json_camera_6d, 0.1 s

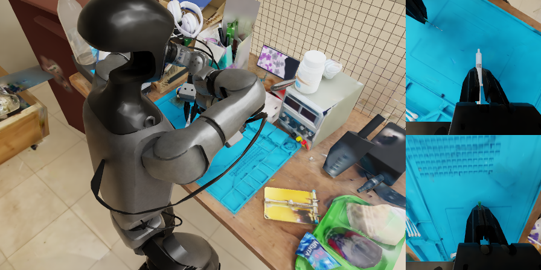R 32 34 858, 8 72 69, -73 52 -46, 3. L -42 -50 939, -16 96 24, -97 -20 15, 9. Camera 688, 0 -66 -75
{"right": {"position": [0.032, 0.034, 0.858], "rotation": [0.683, 0.465, -0.563, -0.726, 0.515, -0.455], "gripper": 0.003}, "left": {"position": [-0.042, -0.050, 0.939], "rotation": [-0.189, 0.212, -0.959, -0.969, -0.200, 0.147], "gripper": 0.009}}

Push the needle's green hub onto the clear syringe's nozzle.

{"right": {"position": [0.036, 0.022, 0.847], "rotation": [0.579, 0.566, -0.587, -0.815, 0.422, -0.397], "gripper": 0.000}, "left": {"position": [-0.035, -0.062, 0.922], "rotation": [-0.146, 0.199, -0.969, -0.979, -0.170, 0.113], "gripper": 0.000}}
